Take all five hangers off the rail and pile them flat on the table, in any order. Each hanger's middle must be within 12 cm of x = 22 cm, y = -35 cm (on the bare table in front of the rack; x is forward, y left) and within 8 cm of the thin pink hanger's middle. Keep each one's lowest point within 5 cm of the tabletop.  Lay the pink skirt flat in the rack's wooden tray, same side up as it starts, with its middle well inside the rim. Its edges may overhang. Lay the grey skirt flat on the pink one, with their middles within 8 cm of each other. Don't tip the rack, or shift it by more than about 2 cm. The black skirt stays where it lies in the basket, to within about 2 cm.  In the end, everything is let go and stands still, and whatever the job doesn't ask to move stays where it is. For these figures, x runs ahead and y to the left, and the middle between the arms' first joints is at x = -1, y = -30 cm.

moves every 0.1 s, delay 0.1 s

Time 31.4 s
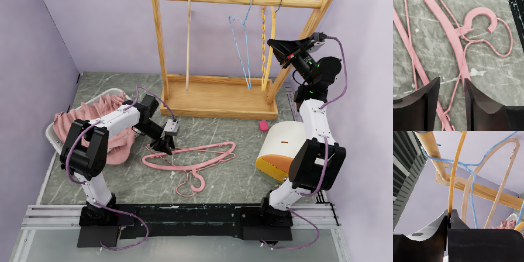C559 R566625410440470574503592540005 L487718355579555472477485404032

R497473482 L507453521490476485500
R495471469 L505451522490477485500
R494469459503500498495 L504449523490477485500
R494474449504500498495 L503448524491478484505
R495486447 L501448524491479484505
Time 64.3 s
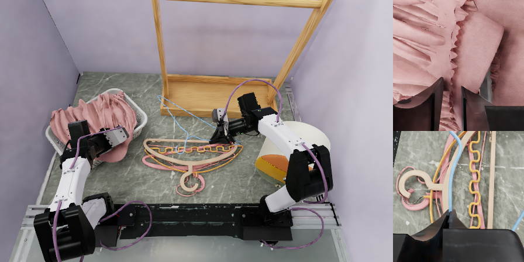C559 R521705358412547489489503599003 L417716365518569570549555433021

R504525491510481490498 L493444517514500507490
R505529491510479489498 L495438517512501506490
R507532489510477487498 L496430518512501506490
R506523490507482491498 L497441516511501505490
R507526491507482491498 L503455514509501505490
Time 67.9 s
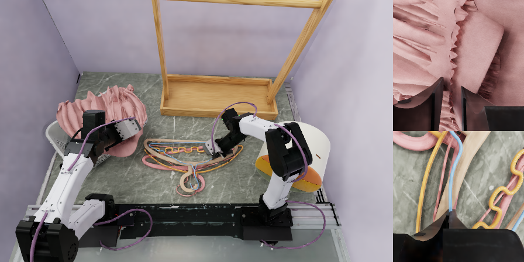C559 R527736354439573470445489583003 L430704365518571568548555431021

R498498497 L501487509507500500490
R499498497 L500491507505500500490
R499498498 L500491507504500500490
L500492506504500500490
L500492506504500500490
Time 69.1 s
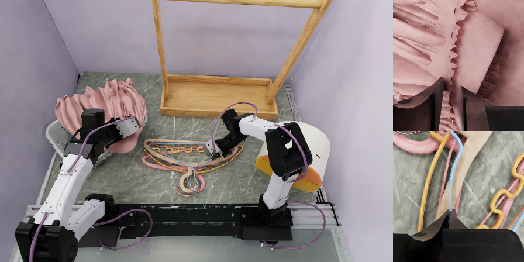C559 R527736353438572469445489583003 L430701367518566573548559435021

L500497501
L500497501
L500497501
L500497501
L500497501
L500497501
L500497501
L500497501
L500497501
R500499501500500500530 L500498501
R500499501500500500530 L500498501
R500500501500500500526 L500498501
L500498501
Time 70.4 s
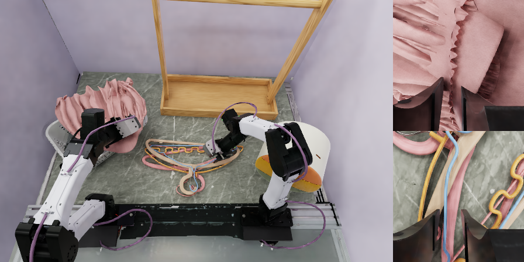C559 R527736353438572468445489583031 L430701367518566573548559435021

L500498501
L500498501
L500498501
L500498501
L500498501
R505489503 L507497496
R509478505 L514497491500501500490
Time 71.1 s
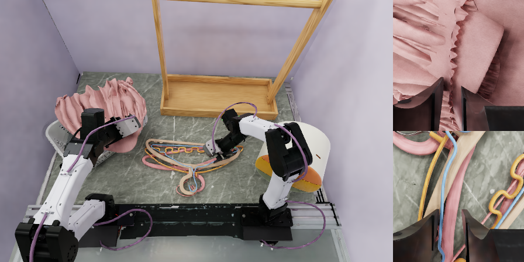C559 R527736353438572468445489583031 L430701368518566573548559435021

R514465509502504500500 L528499489498504499490
R517456513504507500500 L536502488495505498490
R520453512504510500500 L540507489492505498490
R515466507503507500500 L527510491492502499490
R514474506502510500500 L526514494490502499490
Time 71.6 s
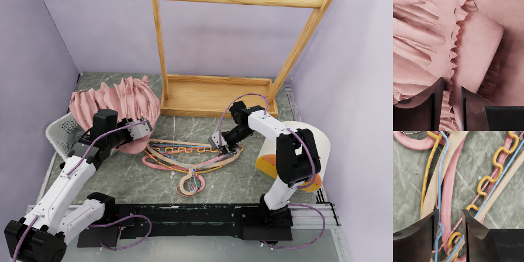C559 R531723356435572475450484585031 L444697366527564572541560431021

R514479505502512500500 L527516497490502499490
R514477508503515500500 L536515500490505499490
R512481506502513500500 L531514499491505499490
R514481507501515500500 L532511502493505499490
R515480508501516500500 L534509505494505498490
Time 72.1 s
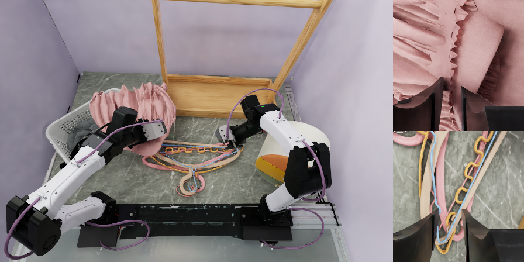C559 R536712359431572488461478589031 L456700365533570564535554423021

R518475510502518501500 L542509507494507498490
R515478509502515501500 L535508505494506498490
R515475511503515501510 L535508505494506498490
R515472512503515501510 L537508504494506497490
R517466515504517501508 L545509505494508497490
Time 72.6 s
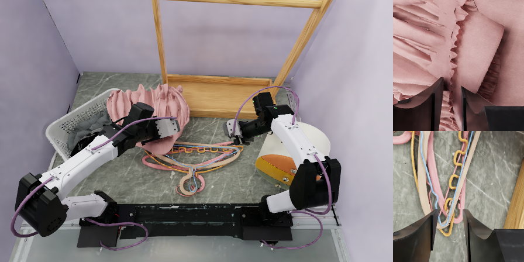C559 R541704360429570502477474594037 L469701368539572557528550418021

R514469514504515501500 L537510503494507497490
R515468514504515501508 L536511504494507497490
R517469514504516501508 L537510505495507498490
R519465515504518501506 L544510506494509498490
R517470514504515500500 L538510503495508498490
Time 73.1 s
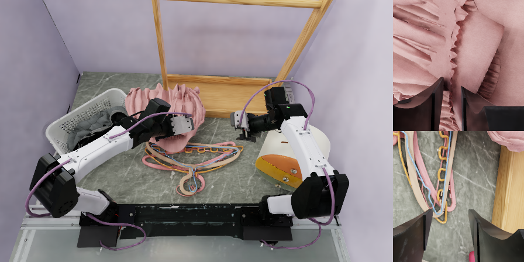C559 R546692363428568517493469595049 L484703372546573551521546414021

R517470511505516500508 L537511504495508498490
R518472509505517500508 L537511506495509498490
R521469508506519500506 L543511509495510498490
R519471509506516499500 L536511506495509498490
R520471507507517499500 L535512506496510499490
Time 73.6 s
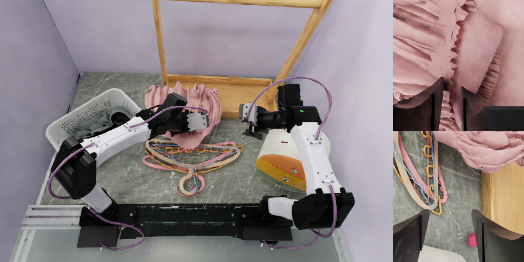C559 R550681364430564532509463592057 L499705376552573544514543411021

R519473503506517500500 L535512508496511499490
R522472498507519500500 L541512514497512499490
R519475500507517500500 L533513509497511500490
R519474499507517500500 L530515512497511501490
R519474497507517500500 L528515516497511501490
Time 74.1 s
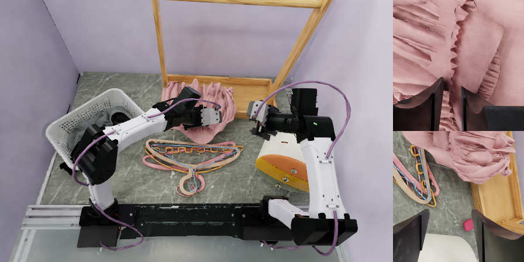C559 R555671360435559548523456587057 L512706383558572538507542409021

R521472496508519501500 L531515523497512501490
R518475498507516500500 L522517516497510502490
R517475498506515500500 L509522517495508504490
R516476501505514500500 L497524523495506505490
R517476500505515500500 L494525534495504505490
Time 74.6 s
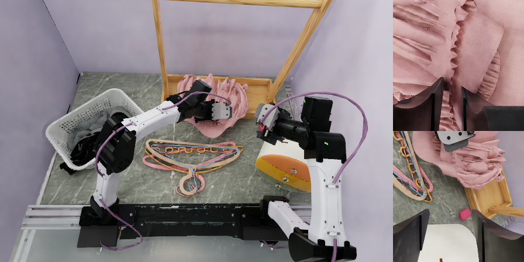C559 R559663354441553560535449579057 L524708392563570534499544410021

R515482503504512500500 L492524526495503505490
R513490506503511499500 L486526522494502506490
R511496508502509499500 L482527519493501506490
R510499509502508499500 L481527524493500505490
R509501510502507499500 L482526520493500505490
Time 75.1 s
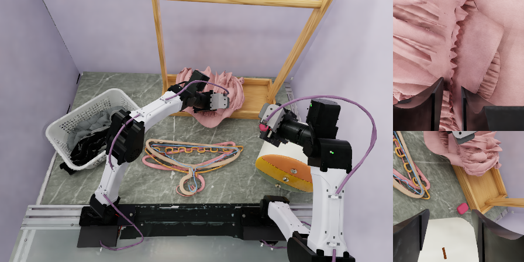C559 R561659351445551566541448575057 L522712407561571535499545411021

R509502512502506499500 L482527518492500505490
R509501513501506499500 L485525512492501505490
R509499514502506499500 L490523509493502504490
R508498514502506499500 L492522506493502503490
R508498514502506499500 L492522503493502503490
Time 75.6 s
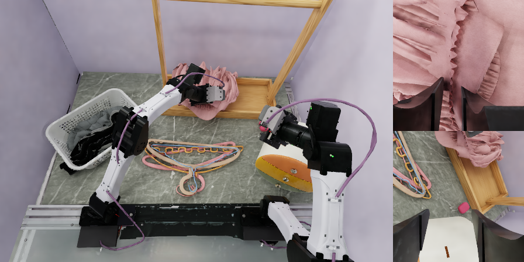C559 R561659350445551566542448575057 L518715418558573537501545411021

R508498514502506499500 L492521501492502503490
R509498515502506499500 L492519497493502503490
R509498514503506498500 L493519497493502502490
R508498514503505498500 L494519497493502502490
R506498513502504499500 L495519499493502502490
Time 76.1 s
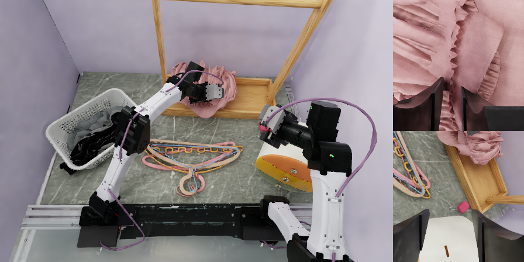C559 R561659350446551567543448574057 L517717421557573537501544410021

R506497512502504499500 L495520500493502502490
R506497512502504499500 L494519497493503503490
R506497512502504499500 L493518493492503503490
R506497512502504499500 L494517491492503502490
R505497512502503499500 L494516490493502502490
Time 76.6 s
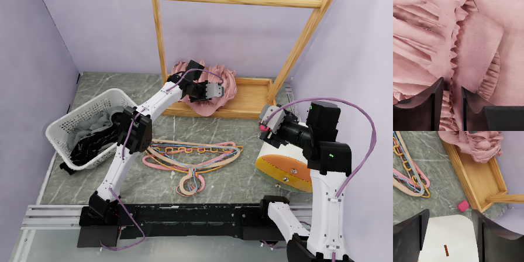C559 R561660351447551567543448574057 L518718424557574537501544410021

R505497512502503499500 L495517490493502502490
R505497511502503499500 L494517491493502502490
R504497509502503499500 L494517491493502502490
R504496508503503500500 L494517491493502502490
R504497508502502500500 L494516491493502502490
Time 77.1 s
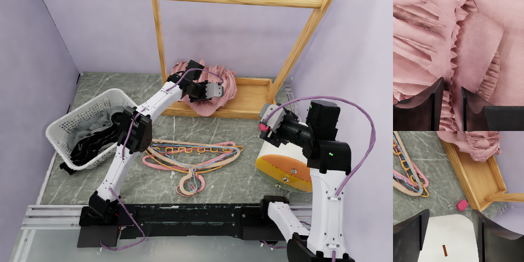C559 R562660352448551568544448573057 L518718424557574537501544410021

R503497508 L495516491493502502490
R502497507 L495516491494502502490
R502497507 L496514492495502502490
R502497507 L497513493495502501490
R502497507 L497513493495502501490
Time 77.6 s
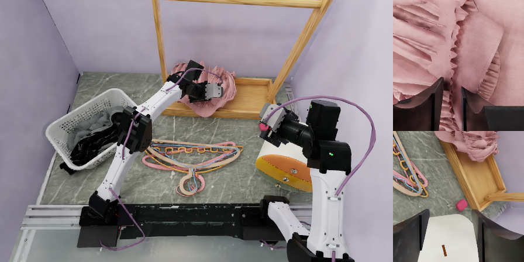C559 R562660352448551568544448573057 L517719423557574535500543409021

R501497507 L497513493495501501490
R501497507 L496513493495501501490
R502497507 L496513493495501502490
R502497507 L496513493495501502490
R502497507 L496513493495501501490
R501497507 L496513493495501501490
R502497507 L496513494495501501490
R502497507 L496513493495501502490
R502497507 L496520494496501501490
R502497507 L496527495496501501490
R502497507 L495534496496500501490
R502497507 L495533497
R501497507 L497529500499500499490
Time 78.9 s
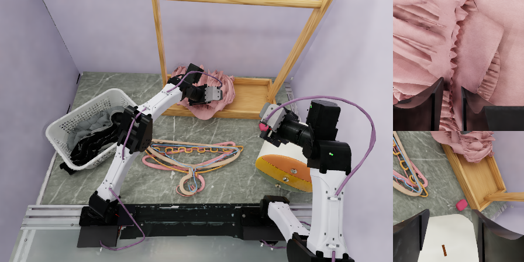C559 R562660352448551568544448573057 L516724422556576533499540409021

R501497507 L497528502
R502497507 L497522504500499499516
R502497507 L496512508500499499516
R502497507 L495505511500499499529
R501497506 L492506509498499501516
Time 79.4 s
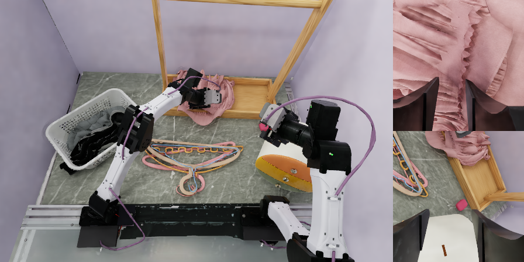C559 R562660352448551568544448573057 L517728424558574535500543410037

R502497507 L487503503496499502515
R502497507 L482504494494499503505
R502497507 L476503483491499504500
R501497506 L472498477490499504500
R501497507 L464492468489498504500
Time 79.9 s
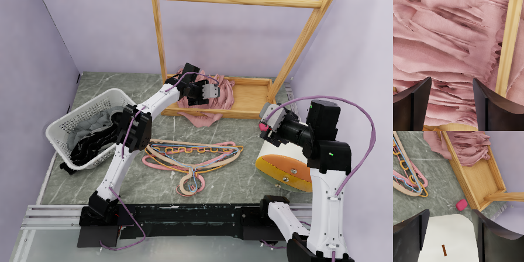C559 R562660352448551568544448573057 L515724429559571539502546411054

R502497507 L458485463489496503500
R502497507 L455482461489495502500
R502497507 L465489467490496502500
R501497507 L465497467489496502500
R502497507 L463507463487495502500
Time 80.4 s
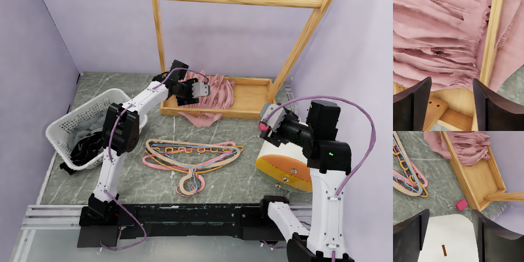C559 R562660352448551568544448573057 L502716423555573540506544410054

R502497507 L455512457484493503500
R502497506 L464508464487494502500
R501497505 L464501466488493500500
R501497505 L463501463488492500500
R501497505 L457505458486491500500
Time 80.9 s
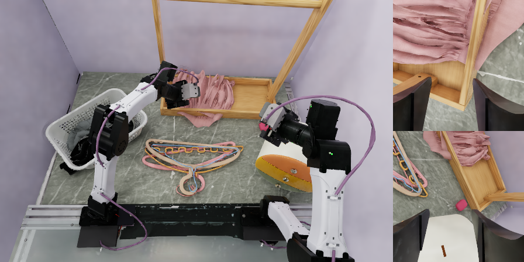C559 R562660352448551568544448573057 L490715416551577539511539409054

R502497505 L465505464488493499500
R502497505 L465505464488492499500
R502497505 L464507461487492499500
R501497505 L460508456486492499500
R501497505 L467507462487493499500
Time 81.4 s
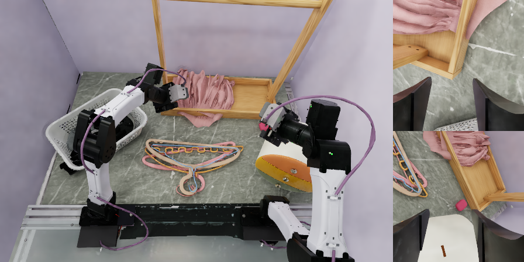C559 R562660352448551568544448573057 L477712409548578540519535408054

R501497505 L466506461488493498506
R502497505 L467509458487493498506
R502497505 L461512452486492498500
R502497505 L469511460487493498500
R501497505 L469509459487492497500
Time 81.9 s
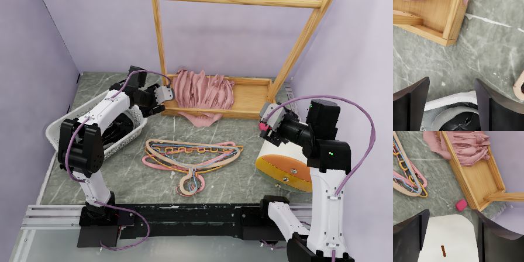C559 R562660352448551568544448573057 L463710402545578543528533410059

R501497505 L469511457487493497500
R501497505 L463514451486491497500
R502497505 L470514456487493497500
R501497505 L471512457487493497505
R501498504 L472513456487494496505
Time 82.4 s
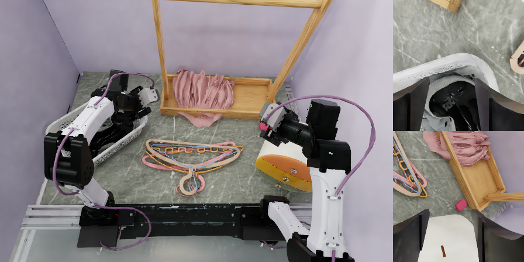C559 R562659353448551568544447573057 L449707395541578547538532413060

R501498503 L467515451486493496500
R502498503 L474515455487494497500
R501498503 L476513455488495497500
R501498503 L477513454488496496500
R501498503 L471514449487495496500
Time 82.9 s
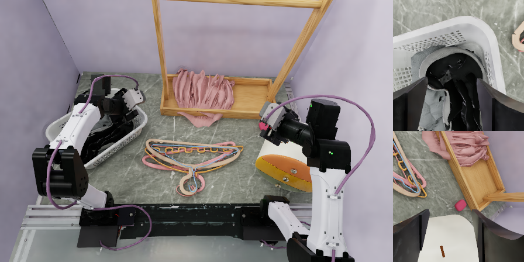C559 R562659353448551569544447573057 L437704388538578550547530417063

R501498503 L476514455488495496500
R501498503 L479514455488496496500
R501498503 L483515455488497495500
R501498503 L482516454487496494500
R501498503 L484516456487496494500
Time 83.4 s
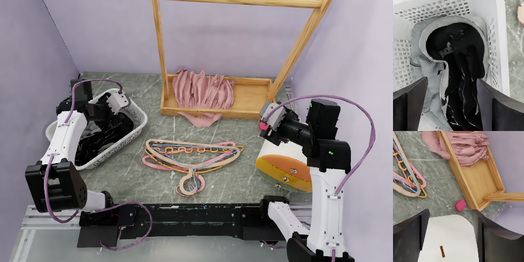C559 R562659353448551569544447573057 L424702380533578554555530422063

R501498503 L492520461488498494500
R501498503 L498525465488500494500
R501498503 L500528467488500493500
R501498503 L501527470489500493500
R501498503 L503524472490500493500
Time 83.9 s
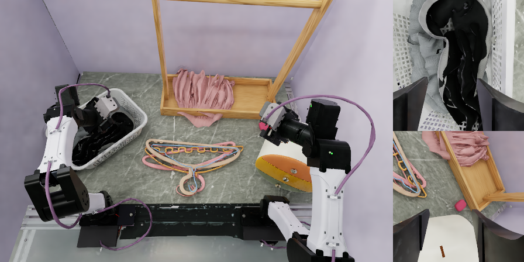C559 R562659353448551569544447573057 L416703375529579554560529425063

R501498503 L506522474490501493500
R501498503 L508522476491501493500
R501498502 L509524478490501493500
R500498502 L510527479490501493500
L511523481491501494500
